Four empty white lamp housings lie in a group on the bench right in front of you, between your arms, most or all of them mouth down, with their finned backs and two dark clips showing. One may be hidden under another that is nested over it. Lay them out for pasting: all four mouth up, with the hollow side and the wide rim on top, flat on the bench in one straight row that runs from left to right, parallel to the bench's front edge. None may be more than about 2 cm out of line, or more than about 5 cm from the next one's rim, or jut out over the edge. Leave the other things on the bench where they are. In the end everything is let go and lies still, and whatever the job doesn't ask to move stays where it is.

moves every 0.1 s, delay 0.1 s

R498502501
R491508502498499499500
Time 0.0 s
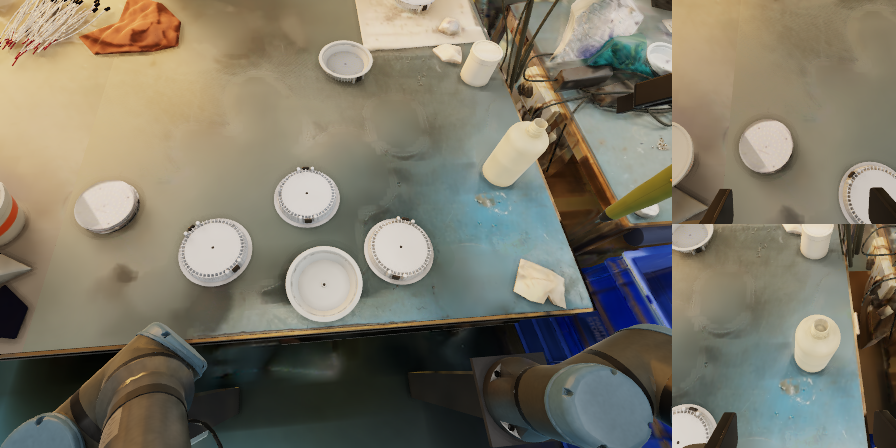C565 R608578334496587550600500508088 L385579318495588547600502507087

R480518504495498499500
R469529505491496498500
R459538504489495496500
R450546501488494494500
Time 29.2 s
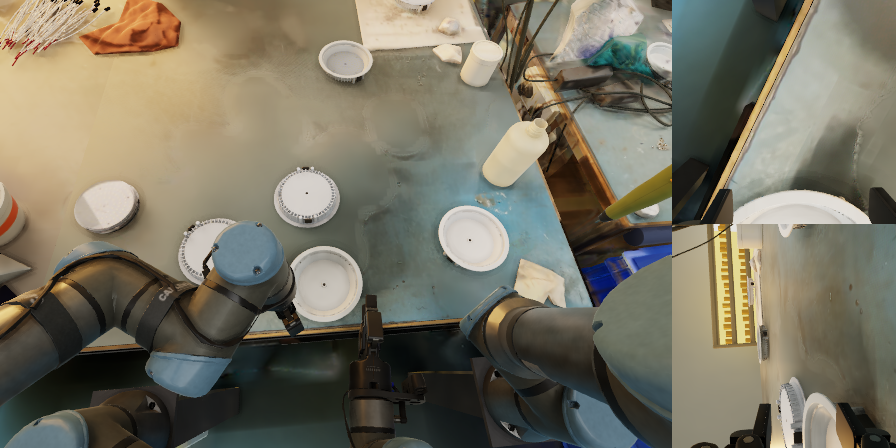C565 R520665281501519598498598481046 L477666283501600500449500586087

R463505437507473500500
R475504449506480500500
R486502468504487500500
R494501486502494500500
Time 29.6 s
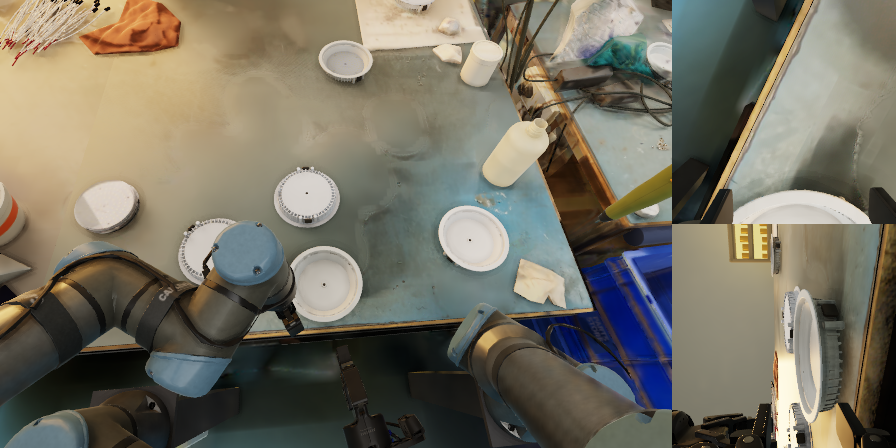C565 R507666260470511595503599490046 L477666283501600500449500586087

R498500497
hold
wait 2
L500506500
L499512500
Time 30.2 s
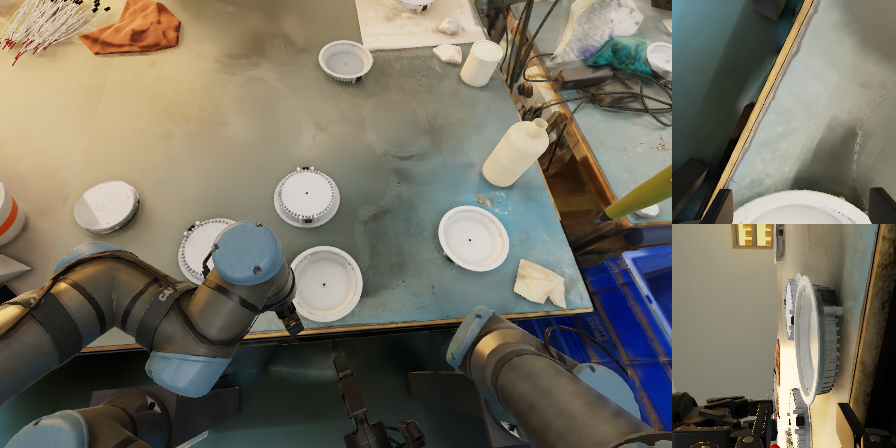C565 R506666258466510594503600491046 L477666283501600500449500586087

L499514499
L499514499
L499514500
L499514500
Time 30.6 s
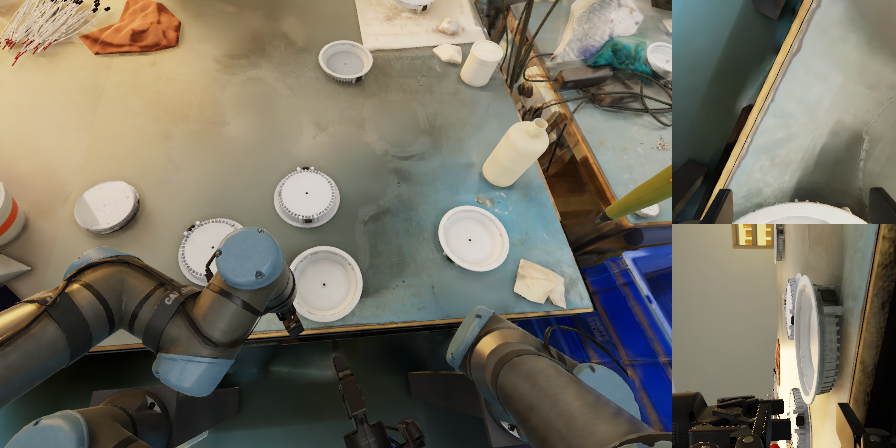C565 R505666258466510594503600491046 L477671283501600500449500586087

L499514500
L500515500
L500516500
L500516500
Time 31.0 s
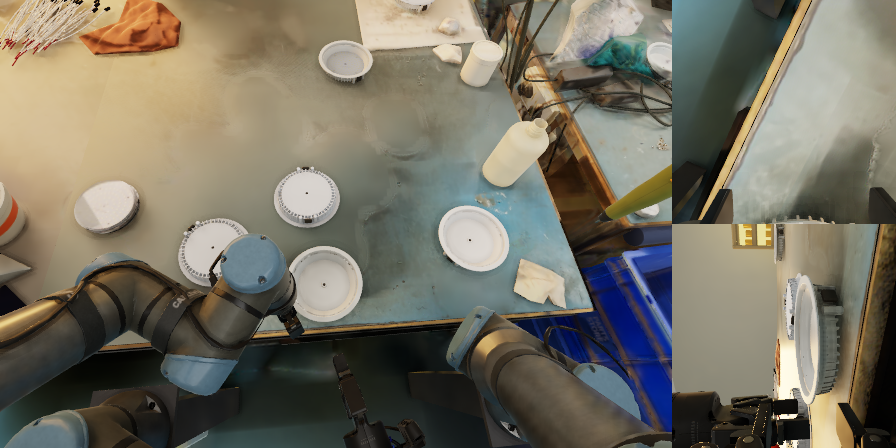C565 R505666258466509594503600491046 L477676283501600500449500586087

L499516499
L500516499
L505509503
L510501506
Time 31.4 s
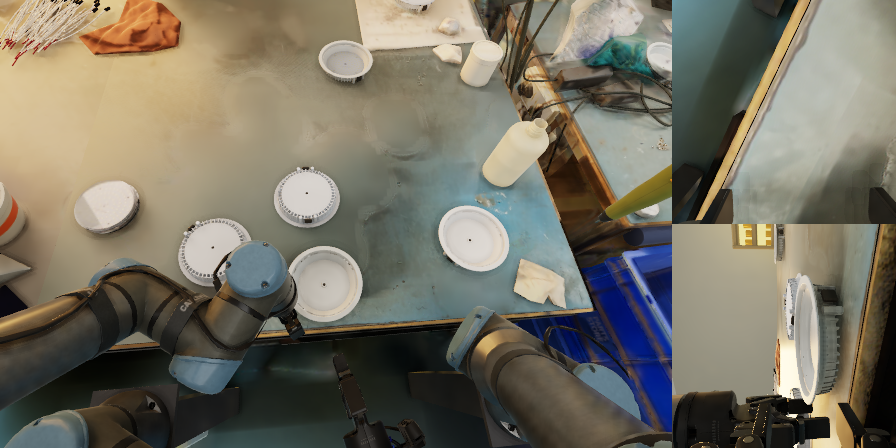C565 R505666258466509594503600491046 L477682283501600500449500586087

L513496509
L512496507
L512497508
L513496508
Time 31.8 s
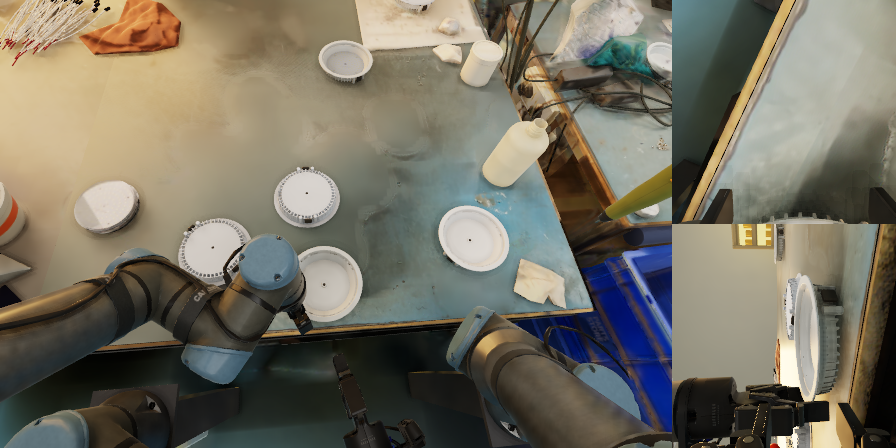C565 R505666258466509594503600491046 L482681286501600500449500586087

L514496509
L513496508
L512496508
L513496508
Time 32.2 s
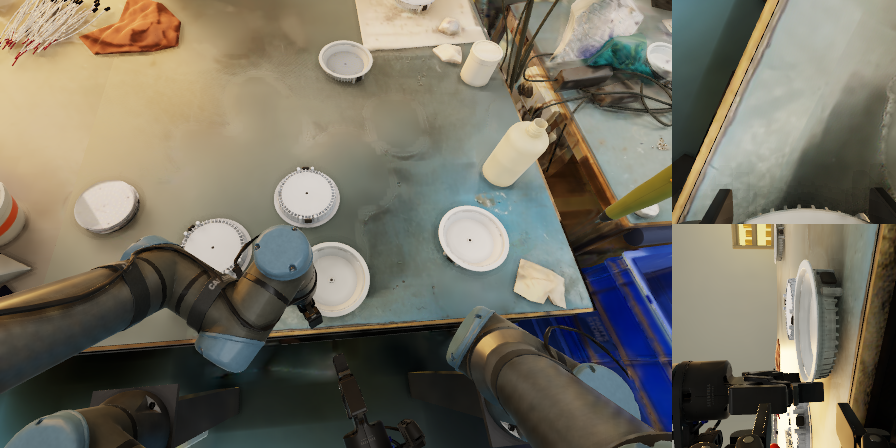C565 R505666258466509594503600491046 L486680288500600500449500586087

L513496508
L513496508
L513495508
L514495508
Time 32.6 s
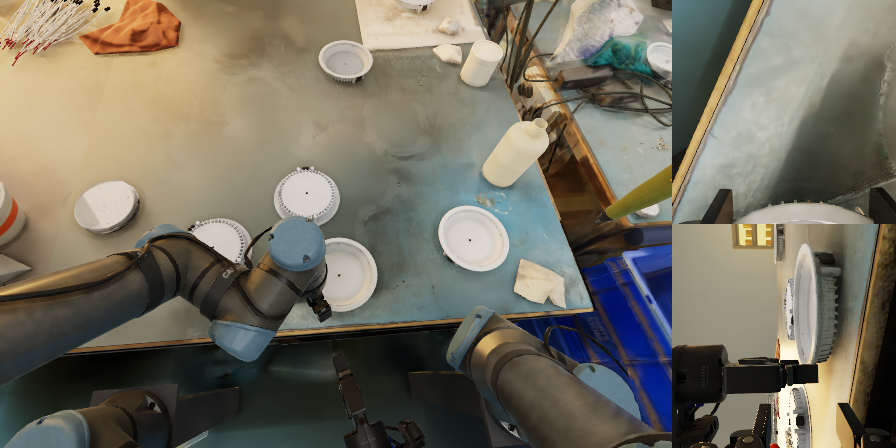C565 R505666258466509594503600491046 L491678291500600500449500586087

L513496507
L504498502
L495498498
L500500500
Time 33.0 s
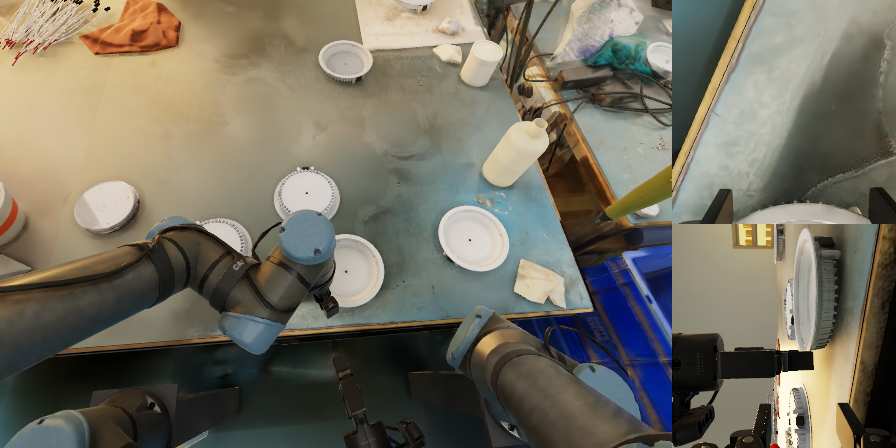C565 R505666258466509594503600491046 L493677292500600500449500586087

L500500500
hold
hold
hold
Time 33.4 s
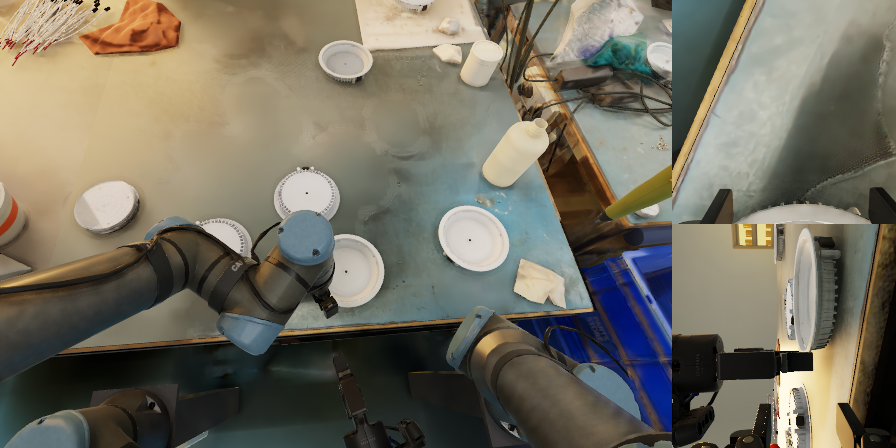C565 R505666258466509594503600491046 L493677292500600500449500586087

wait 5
L497499498
L494498496
L495503497
L498510499
L500515501
L499517500500501501500
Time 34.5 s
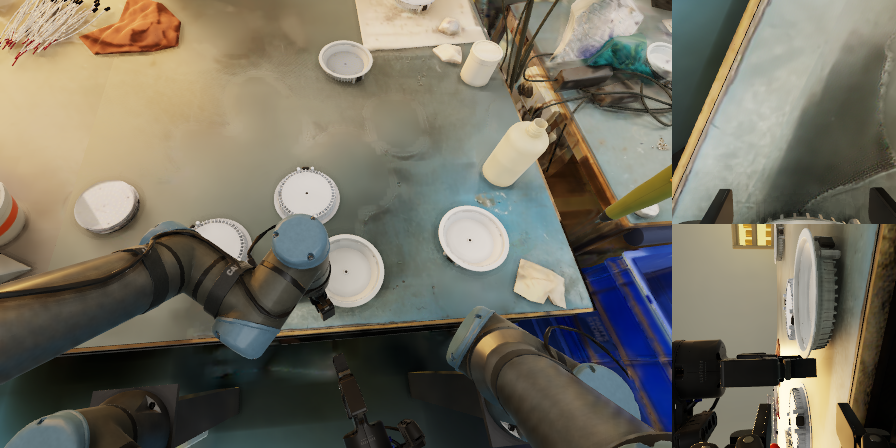C565 R505666258466509594503600491046 L492679292501600500449500586087

L499514500
L504506503
L510498506
L512495508
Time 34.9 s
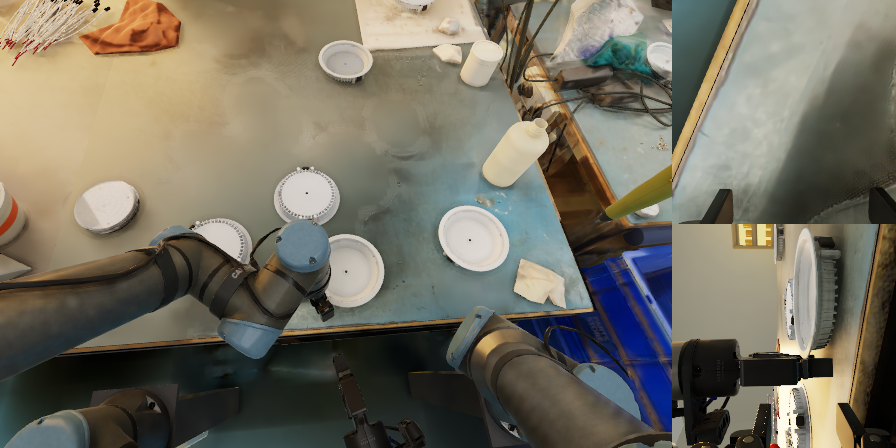C565 R505666258466509594503600491046 L492683292500600500450500586087

L512495507
L512494507
L513493507
L512494507
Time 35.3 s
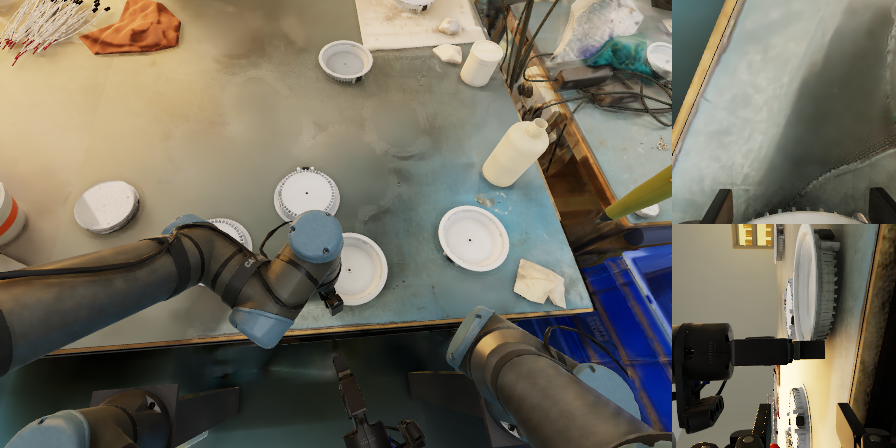C565 R505666258466509594503600491046 L497680295500600500450500586087

L512494507
L513494508
L513494508
L512495507
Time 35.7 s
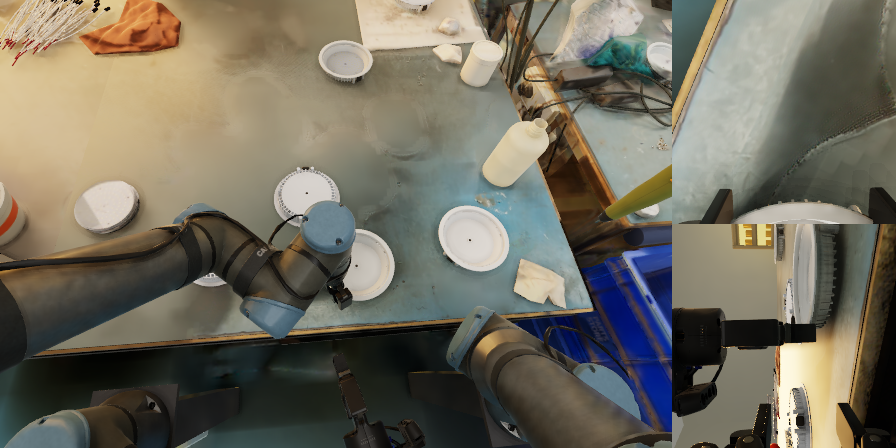C565 R505666258466509594503600491046 L501678297500600500450500586087

L504495502
L496495497
L494502496
L497510499
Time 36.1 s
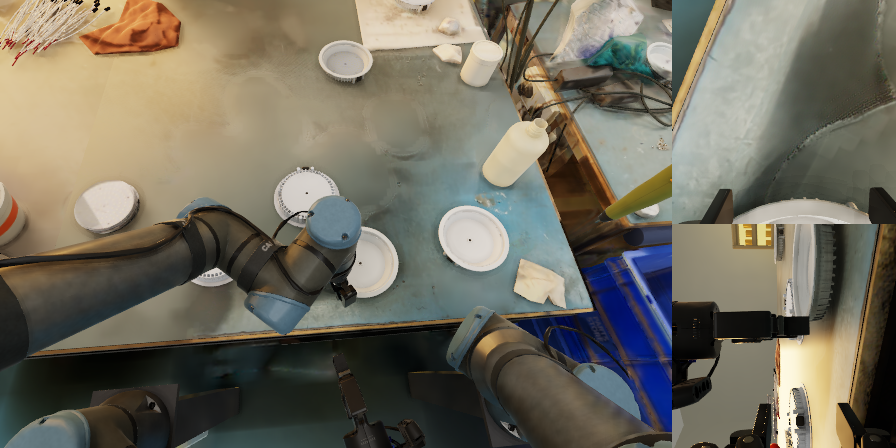C565 R505666258466509594503600491046 L502676298500600500450500586087

L500516501
L500517500
L500516500
L505508502
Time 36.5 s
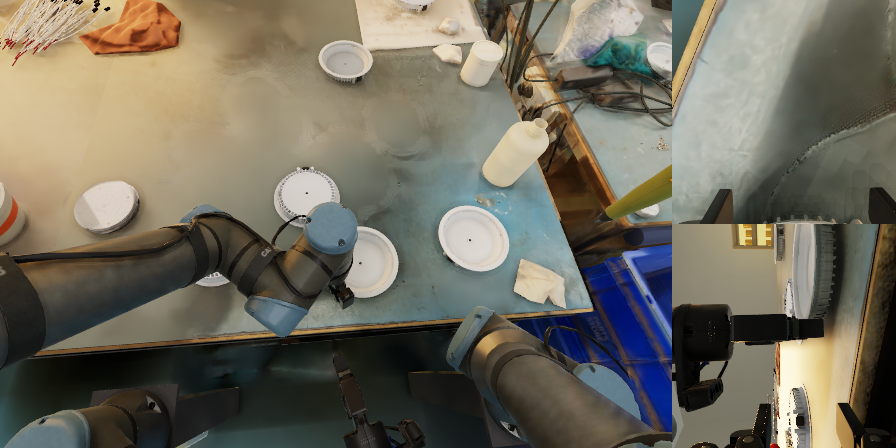C565 R505666258466509594503600491046 L501681298500600500450500586087

L510500505
L512494507
L512494507
L513494508
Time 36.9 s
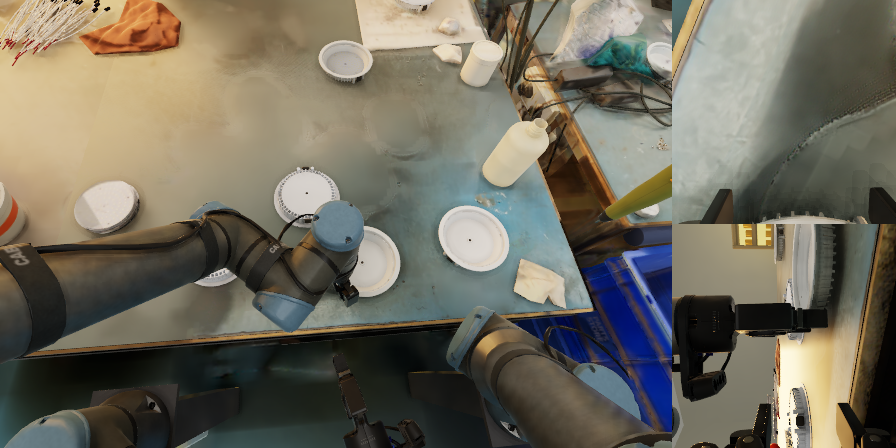C565 R505666258466509594503600491046 L504682299500600500450500586087

L513494507
L512494507
L511494507
L513494508
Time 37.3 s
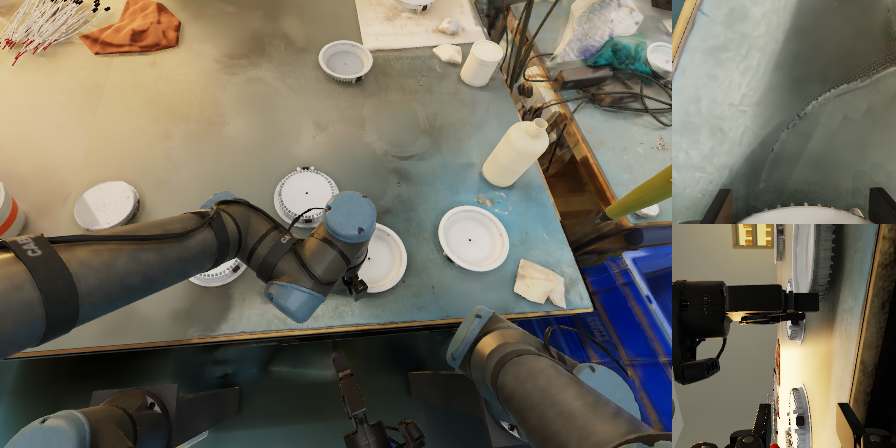C565 R505666258466509594503600491046 L508679302500600500450500586087

L513494508
L513495507
L504495502
L496495497
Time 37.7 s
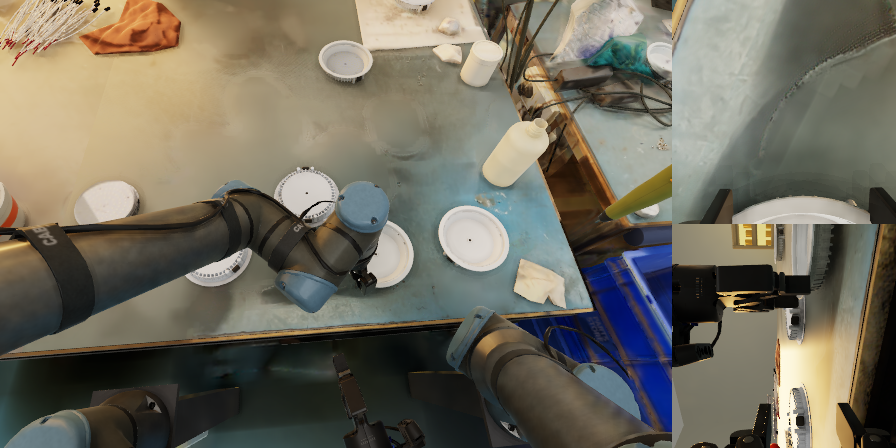C565 R505666258466509594503600491046 L513677304500600500450500586087

L494502496
L497510498
L500516500
L500517500
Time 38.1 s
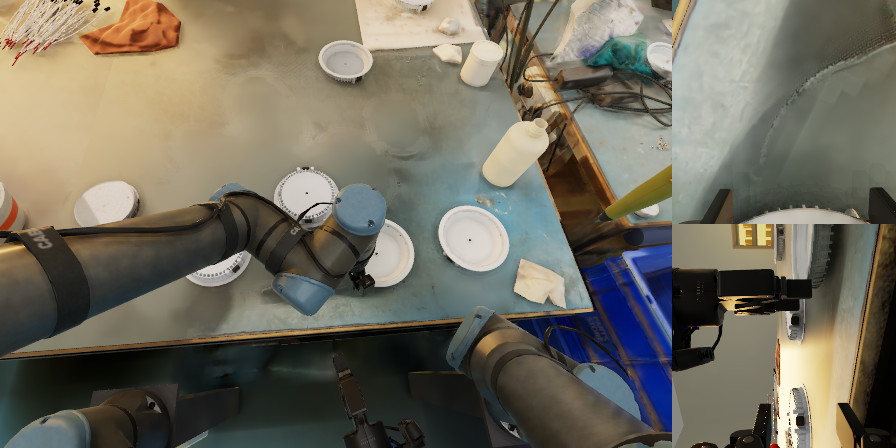C565 R505666258466509594503600491046 L511678303500600500450500586087

L500517500
L505508503
L510500506
L513494507
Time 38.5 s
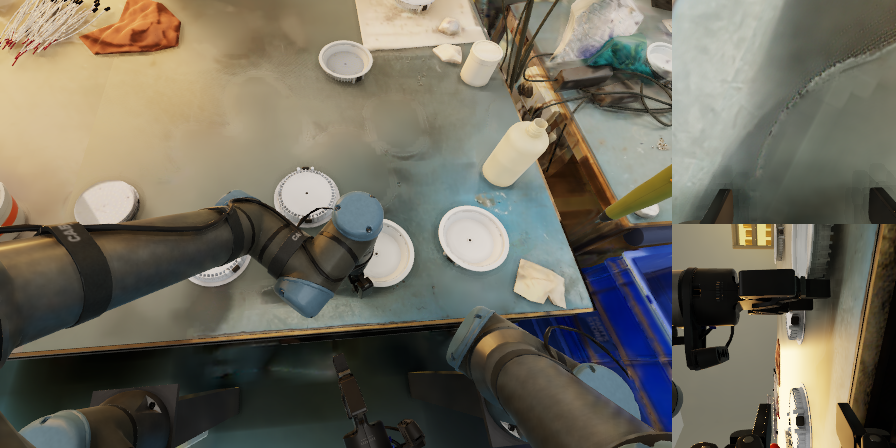C565 R505666258466509594503600491046 L512683304500600500450500586087

L512495506
L512494507
L512494508
L512494507
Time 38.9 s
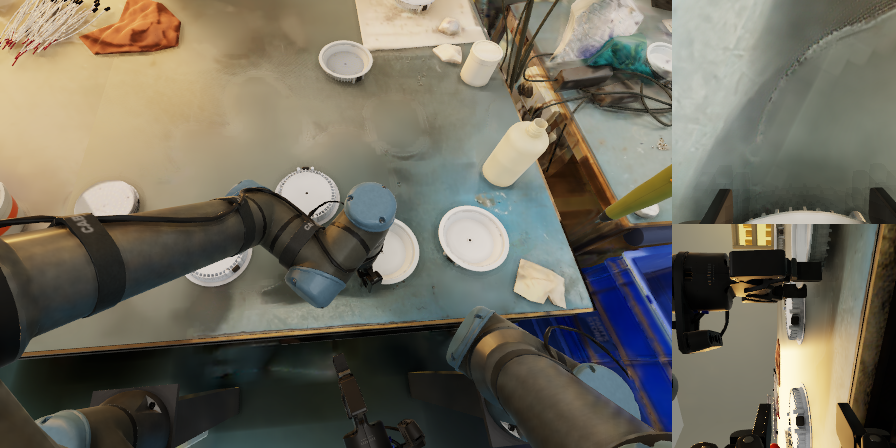C565 R505666258466509594503600491046 L516680306500600500450500586087

L512495506
L509497504
L508497505
L508497505
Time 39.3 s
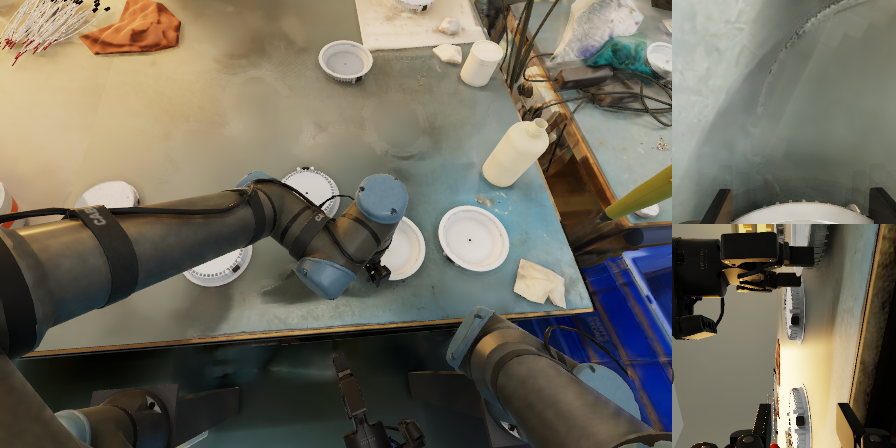C565 R505666258466509594503600491046 L520679308500600500450500586087

L510496506
L510496505
L503494501
L497493497
